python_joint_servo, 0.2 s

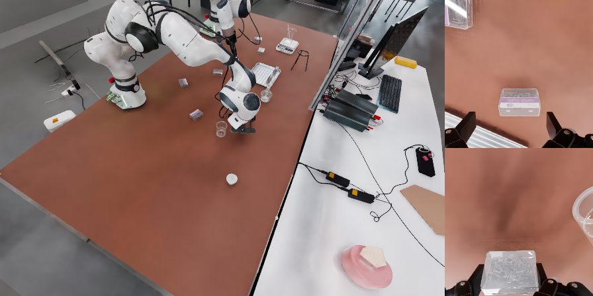R joints -11 47 17 -89 19 120 55, 635 -381 45, -23 47 -85, -90 -44 0, 66. L joints -33 17 -22 -131 43 140 57, 355 147 82, 27 19 -94, -57 82 0, 90. Camera 860 -1152 860, -22 55 -81, 89 46 7
right.servo_j([-0.186, 0.818, 0.293, -1.546, 0.335, 2.089, 0.955])
right.gripper.move(0.066)
left.servo_j([-0.570, 0.291, -0.377, -2.290, 0.746, 2.441, 1.000])
left.gripper.move(0.090)

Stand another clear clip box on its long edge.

right.servo_j([-0.208, 0.871, 0.334, -1.489, 0.379, 2.026, 0.935])
right.gripper.move(0.027)
left.servo_j([-0.568, 0.277, -0.379, -2.304, 0.742, 2.433, 1.001])
